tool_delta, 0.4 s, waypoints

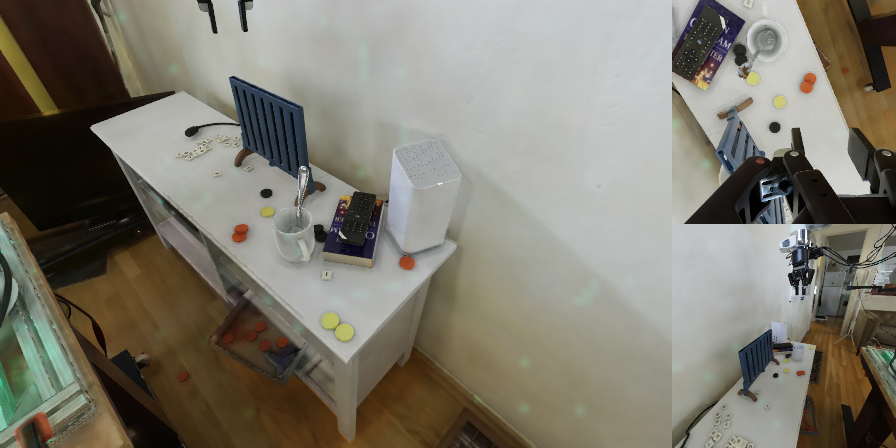R -160 148 572, -5 100 -6, -93 -7 -35, 39. Camera 593, -2 70 71, 100 3 0

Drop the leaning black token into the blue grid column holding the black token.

R508438546498495423501
